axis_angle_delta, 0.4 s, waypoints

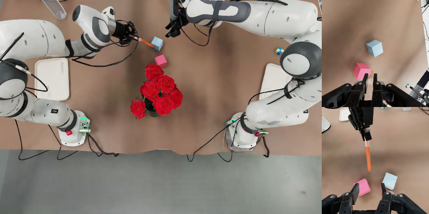R 475 -46 259, -3 58 -81, 100 -1 -4, 49. L 457 135 229, 22 -59 -78, 63 -53 57, 15. Camera -158 -11 1122, 23 0 -97, 1 -100 0

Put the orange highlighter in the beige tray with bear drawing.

right position: -0.6 -0.9 -1.8; rotation: 0.80 -0.59 0.09 3.6; gripper: 5.0
left position: 1.2 -5.9 0.3; rotation: -0.93 0.21 0.31 3.0; gripper: 0.0
